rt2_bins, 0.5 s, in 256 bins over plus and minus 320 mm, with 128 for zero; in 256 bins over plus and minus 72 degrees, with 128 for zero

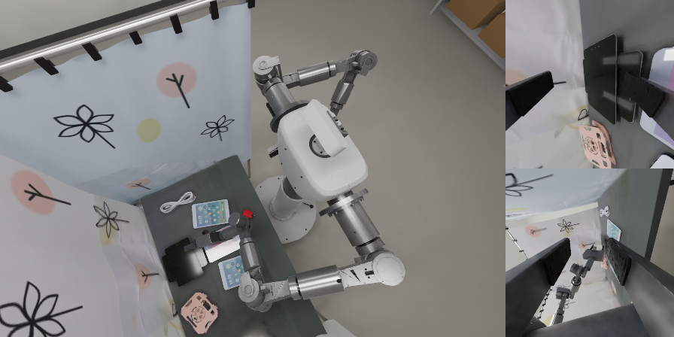R 58 -193 212, 99 8 -14, -15 18 -97, 45. L 590 51 96, 85 -12 -51, -51 7 -86, 94. Camera 346 200 1302, -14 -31 -94, -90 43 0

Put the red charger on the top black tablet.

0 128 128 128 128 128 128 133 126 127 143 128 128 128 0
